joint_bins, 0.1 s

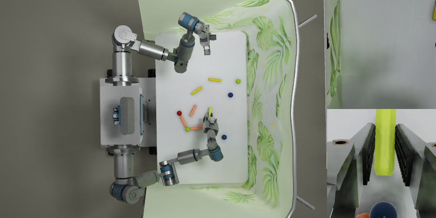R joints 141 -96 -105 -63 31 97 -50, 505 -14 64, 13 44 -89, 96 -27 0, 18. L joints 13 106 61 102 61 -141 -124, 458 385 333, 28 2 -96, 2 -100 -2, 92. Camera 163 26 1991, 2 0 -100, 100 -2 2

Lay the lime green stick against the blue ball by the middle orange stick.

125 129 133 126 129 131 117 30 128 128 128 128 128 128 128 252
